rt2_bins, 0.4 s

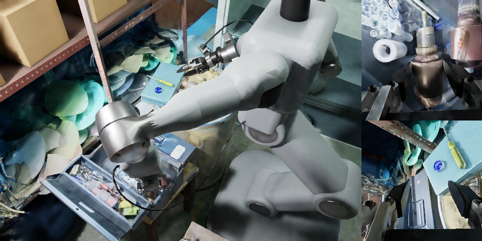R 368 -64 344, 75 40 -53, -18 -65 -74, 57. L 298 335 28, 17 -14 -97, -75 -66 -4, 44. Camera -82 755 1109, 32 -58 -75, -87 -49 0

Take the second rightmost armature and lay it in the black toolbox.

0 128 128 128 128 128 128 107 128 128 128 129 127 127 113
